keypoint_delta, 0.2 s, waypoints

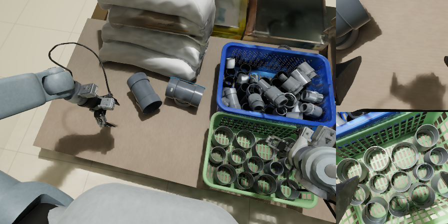R 399 724 154, 20 91 35, 86 1 -51, 101. L -221 850 315, 45 89 -5, -9 -1 -100, 100. Camera 1026, 0 93 37, 100 0 0

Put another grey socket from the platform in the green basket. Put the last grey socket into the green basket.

done
